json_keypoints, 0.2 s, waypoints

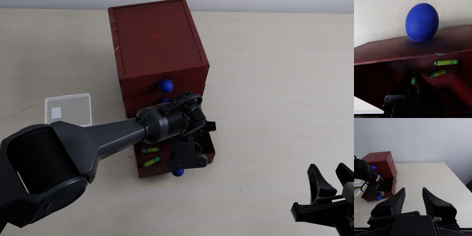R 175 -286 244, 91 8 -41, 8 -100 -2, 41. L 329 -48 22, 25 3 -97, -13 99 0, 9. Camera 14 -19 722, 46 -3 -89, 3 -100 5
{"right": {"points": [65.8, -295.1, 293.3, 172.5, -255.3, 244.6, 177.2, -316.1, 243.4]}, "left": {"points": [298.4, -51.0, 138.1, 326.7, -33.0, 22.0, 330.5, -62.0, 22.1]}}

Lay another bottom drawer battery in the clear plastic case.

{"right": {"points": [65.9, -295.1, 293.3, 172.4, -254.8, 244.5, 177.2, -316.6, 243.4]}, "left": {"points": [281.6, -49.8, 189.8, 312.7, -38.8, 74.0, 315.4, -58.6, 74.5]}}
